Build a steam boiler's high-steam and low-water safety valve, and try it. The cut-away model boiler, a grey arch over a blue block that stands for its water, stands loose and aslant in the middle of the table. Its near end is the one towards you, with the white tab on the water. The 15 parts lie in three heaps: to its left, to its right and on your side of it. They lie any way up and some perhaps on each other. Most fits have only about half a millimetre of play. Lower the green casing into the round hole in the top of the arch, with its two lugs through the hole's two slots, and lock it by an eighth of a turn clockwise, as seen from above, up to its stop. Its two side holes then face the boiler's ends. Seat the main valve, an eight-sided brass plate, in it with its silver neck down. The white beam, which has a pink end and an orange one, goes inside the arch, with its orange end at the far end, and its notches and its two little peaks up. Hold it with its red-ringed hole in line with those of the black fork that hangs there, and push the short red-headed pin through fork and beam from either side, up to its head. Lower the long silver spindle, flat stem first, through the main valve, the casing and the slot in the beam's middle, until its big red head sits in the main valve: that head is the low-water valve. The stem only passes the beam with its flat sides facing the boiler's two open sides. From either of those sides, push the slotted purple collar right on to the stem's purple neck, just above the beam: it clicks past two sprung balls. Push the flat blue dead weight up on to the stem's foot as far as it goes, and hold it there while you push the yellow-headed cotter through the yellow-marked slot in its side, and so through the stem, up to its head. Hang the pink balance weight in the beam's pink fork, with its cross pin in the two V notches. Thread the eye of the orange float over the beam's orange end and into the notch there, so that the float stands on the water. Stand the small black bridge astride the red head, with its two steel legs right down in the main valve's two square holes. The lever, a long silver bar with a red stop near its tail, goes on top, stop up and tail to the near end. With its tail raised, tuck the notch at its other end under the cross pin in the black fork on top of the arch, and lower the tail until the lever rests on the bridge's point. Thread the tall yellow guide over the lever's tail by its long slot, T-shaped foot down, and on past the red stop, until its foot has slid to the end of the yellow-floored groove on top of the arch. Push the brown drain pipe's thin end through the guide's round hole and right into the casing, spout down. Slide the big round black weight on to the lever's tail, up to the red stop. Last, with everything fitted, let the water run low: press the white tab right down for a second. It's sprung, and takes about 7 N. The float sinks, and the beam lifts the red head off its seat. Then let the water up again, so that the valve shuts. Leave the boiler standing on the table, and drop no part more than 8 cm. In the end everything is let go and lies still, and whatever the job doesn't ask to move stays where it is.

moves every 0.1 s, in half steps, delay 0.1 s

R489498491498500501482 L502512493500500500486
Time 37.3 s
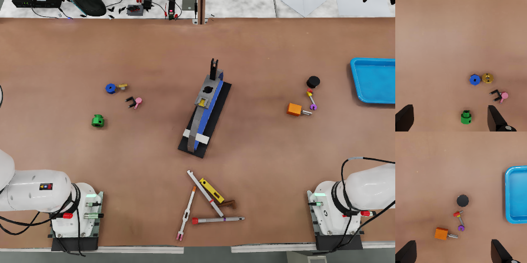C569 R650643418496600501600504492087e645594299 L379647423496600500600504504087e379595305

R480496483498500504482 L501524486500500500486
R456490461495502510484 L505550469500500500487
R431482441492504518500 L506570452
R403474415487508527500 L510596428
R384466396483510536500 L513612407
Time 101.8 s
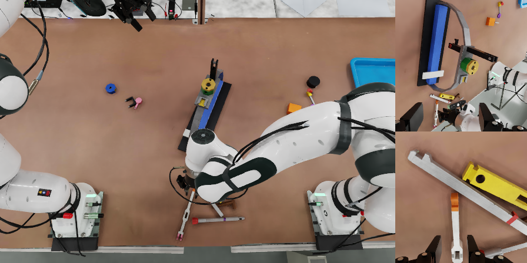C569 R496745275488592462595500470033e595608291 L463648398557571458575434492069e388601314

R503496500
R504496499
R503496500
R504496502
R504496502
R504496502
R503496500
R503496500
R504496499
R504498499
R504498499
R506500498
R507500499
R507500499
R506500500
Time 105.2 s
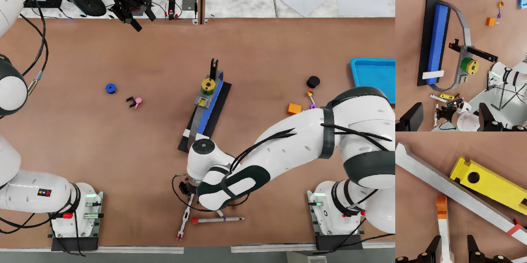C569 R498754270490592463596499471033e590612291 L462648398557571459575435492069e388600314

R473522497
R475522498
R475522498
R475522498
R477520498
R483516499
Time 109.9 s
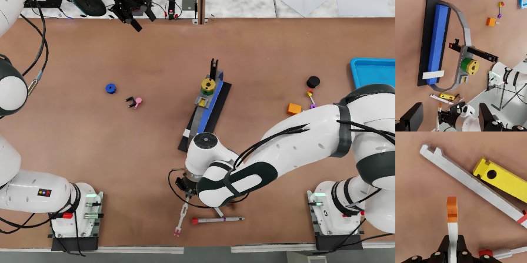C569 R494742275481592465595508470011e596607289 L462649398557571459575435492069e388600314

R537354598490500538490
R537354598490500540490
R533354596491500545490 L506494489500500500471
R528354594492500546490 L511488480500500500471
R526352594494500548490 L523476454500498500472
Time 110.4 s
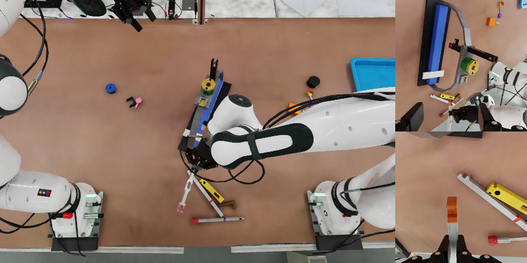C569 R499717296460584462590529468011e616595286 L463648398557571458575435492060e388600313

R521350595496500548490 L532464430500498500487
R518348598496502548490 L546450400
R515346600495502546490 L556438378
R514344602496502541490 L564432363499496493500
R511340604497502537490 L567430357498492489500
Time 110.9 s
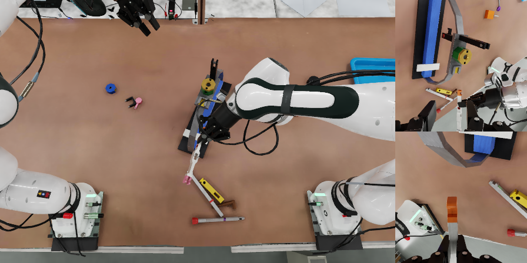C569 R505693317440571463580550467011e629591278 L470642385555573458577437491040e389595303

R505336607496500530490 L564434357497488484500
R500332611497498524490 L563436359497486481500
R500334613496496517490 L564440360496484480500
R504338618498496510490 L566442362497482479500
R504346618497496505490 L567446366496484480500
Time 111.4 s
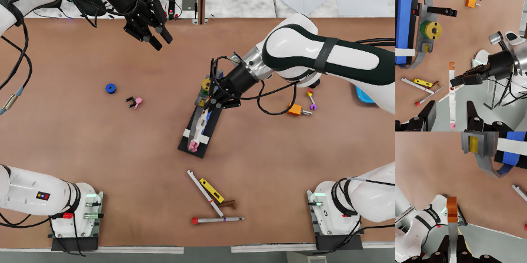C569 R510666336431563464573560466011e634590276 L482629360561569461573432494040e387588281

R503354616497496505490 L565452370497484481500
R498378605495496504490 L563478398497488484500
R493400596494496505490 L559504425497490487500
R489430576493496504490 L549516455495494491500
R487452559494494502490 L539518475493496492500
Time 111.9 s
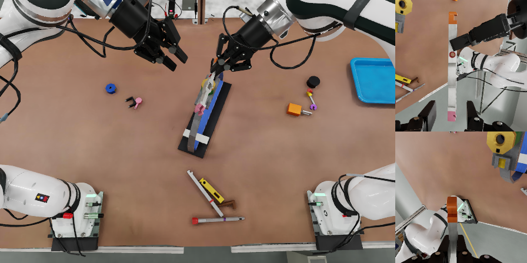C569 R514643353430562465571561465011e634590280 L493624341568565466568427498040e384587263

R484470540494494502490 L529506488493496492500
R485480526496496501490 L522496495495496491500
R487484519497496503490 L517490496495498491500
R490484516 L516488494495498491500
R489484515497496503490 L516488494496498493500
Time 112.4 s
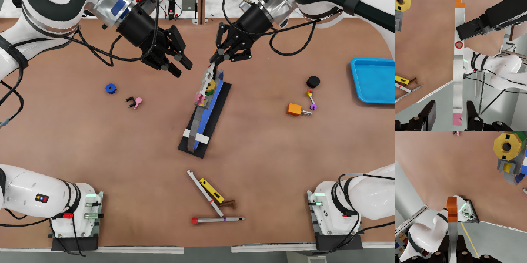C569 R514640358430562464572560465011e633591285 L495627339568565466568427499040e384587261

R489484515497496503490 L516488494496498493500
R490486516 L513490494498500494500
R492490515 L507494496
R494494511 L504498499
R495496504 L500500500
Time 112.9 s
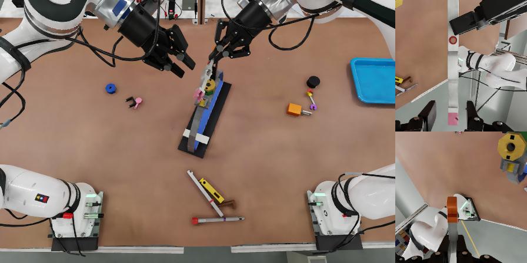C569 R513639359430561462572561465011e632591287 L497625338571562465566425501040e384587261

R497498497
R500498494
R502498493
R503500495
R505500496
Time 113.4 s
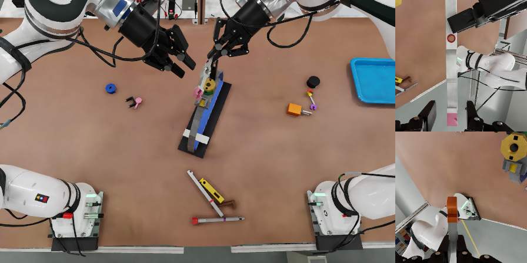C569 R512638360430561462572561466011e631592289 L497625338571562465566425501040e384587261

R506500498
R506500498
R505500496
R505500496
R503500495
R503500495
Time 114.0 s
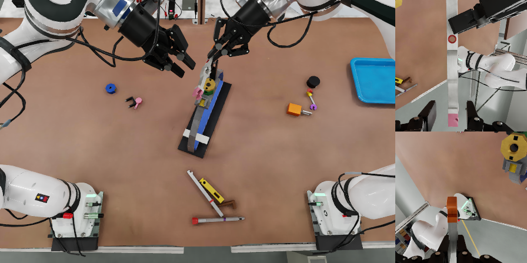C569 R512638360430561462572561466011e631592289 L497626338571562466566425500040e384587261

R503502497
R503504497
R502504499
hold
hold
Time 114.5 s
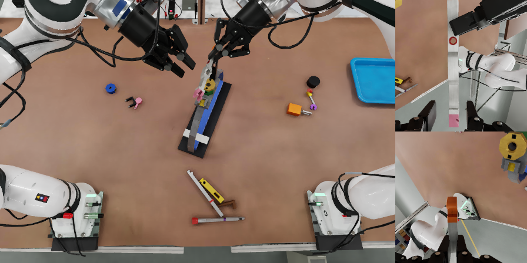C569 R513638359430561462572561466011e632592288 L497626338571562466566425500040e384587261

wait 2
L505506496
L510510494
L524522488
L534530484
L538534486
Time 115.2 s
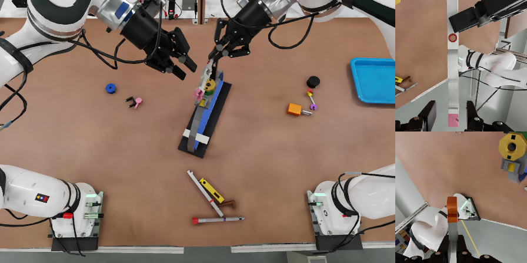C569 R513638359430561462572561465010e632591288 L499627337570562465566425500040e384588261

L538532486
L535528488
L532524491
L529518494
L527516495
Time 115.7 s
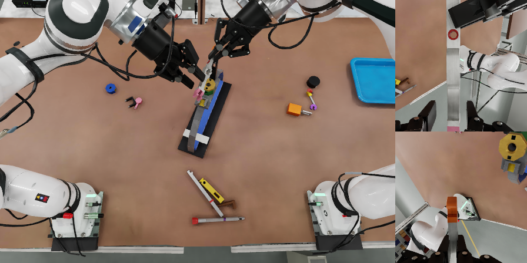C569 R513638359430561462572561465010e632591288 L504632334570562466566425500040e385588260

L523510496
L521508497
L518504500
L517502501
L515502503
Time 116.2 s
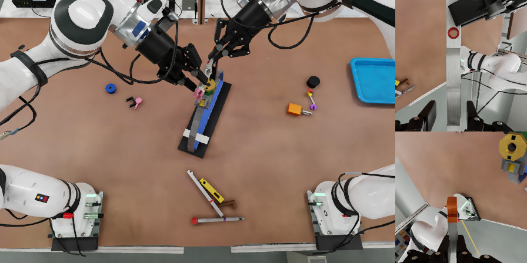C569 R513638359430561462572561465010e632591288 L505634333570562466567425500040e386588260

L515502503
L514502501
L510502502
L504500505
L502498506
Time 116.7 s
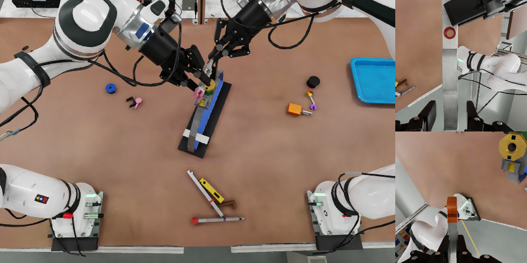C569 R513638359430561462572561465010e632591288 L507635332571562466566425500040e386588261

L500494506
L501494502
L503492500
L502494499
hold
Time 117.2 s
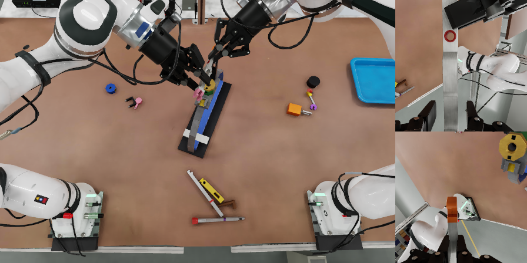C569 R513638359430561462572561465010e632591288 L507635333571562466566425500040e385588261

hold
hold
hold
L499502498498498501460
L499500498498498501460
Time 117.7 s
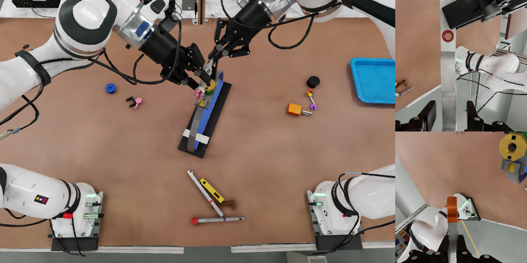C569 R513638359430561462572561466010e632591288 L507634333571562466566425500039e385588262

L499500498498498501461
L499500498498498501477
L499500498498498501483
L499500498498498501483
L499500498498498501483
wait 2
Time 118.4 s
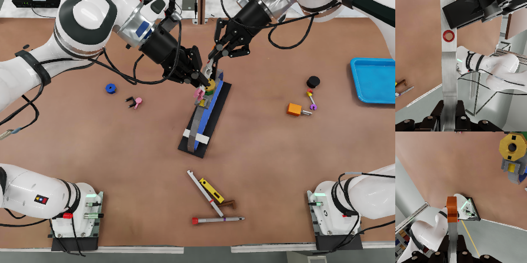C569 R513638359430561462572561466011e632591288 L507634333571562466566425501016e385588262

hold
hold
hold
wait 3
R498500501500500500534
R498500501500500500534
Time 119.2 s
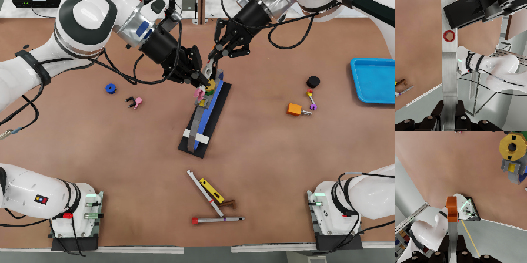C569 R513638359430561462572561466011e632591288 L507634333571562466566425501016e386588262

R498500501500500500534
R500500503500500500522
R500500503500500500510
hold
hold
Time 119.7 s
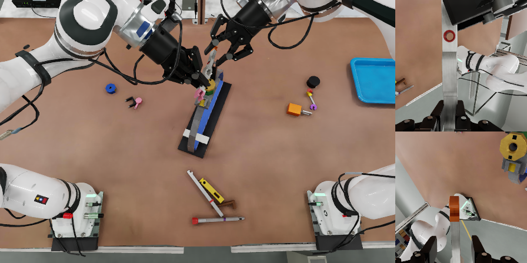C569 R512638359430561462572561466044e632591288 L507634333571562466566425502016e386588262

hold
hold
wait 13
R507494505
R514488507
R531474515
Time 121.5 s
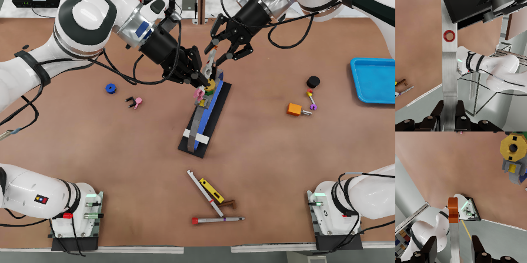C569 R512638360430561463571561466044e632592288 L507634333571562466566425501016e385588261

R545462519
R570450529497502497500
R588442538498504494500
R617480541498510489500
R636522541496518483500
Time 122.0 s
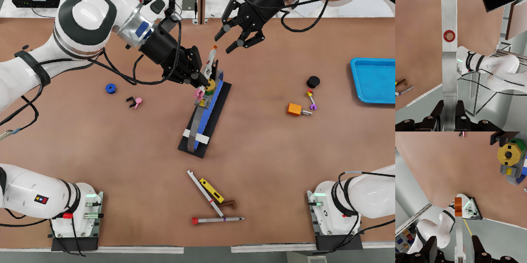C569 R521631367429560463570562465044e633591289 L507634333571562466566425501016e385588261

R645572533493524477500
R647602521491528474500
R645620509491532471495
R643624506492536470495
R641622505492538470500
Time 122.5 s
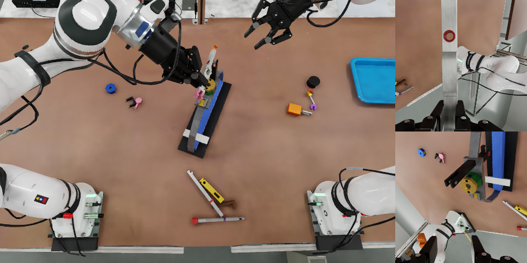C569 R545644378431566470571552452042e637591287 L507634333571562466566425501016e385588261

R641620505493540467500
R643618506491542465500
R641616508491542465500
R641616508491542465500
R640614509490542464500
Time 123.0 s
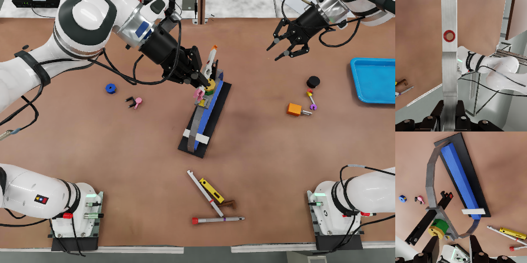C569 R569667385439577482565536433040e640590283 L507634333571562466566425501016e385588261

R638614507490542464500
R637612509490542464500
R637614512490542464500
R636616514490540464500
R635620518488538465500
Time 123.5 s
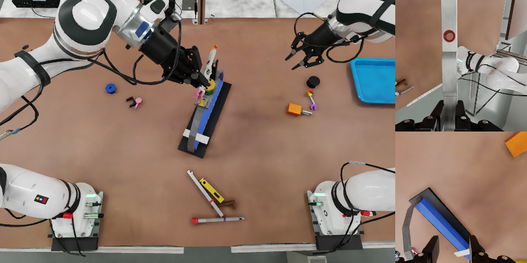C569 R594688391453588491552519416040e642590284 L507634333571562466566425501016e385588261

R635622521487536466500
R633624523487534466500
R633626525488532468500
R630626525488530471500
R630624525488528471500
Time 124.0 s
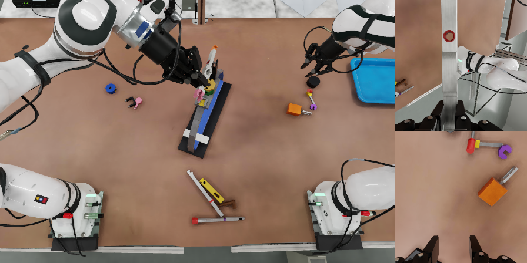C569 R618710397470595494534505406040e643592294 L507634333571562466566425501016e385588261

R626618523489526475500
R619612527490522477500
R589600521493516482500
R563590515494512487500
R534566505495508491500
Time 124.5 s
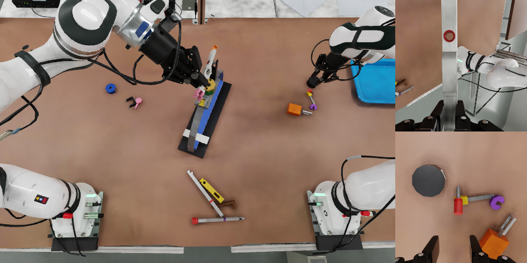C569 R639732402481598492521496402040e644598308 L507634333571562466566425501016e385588261

R514544498496504493500
R507520496498502494500
R506504495
R503494495
R505494493
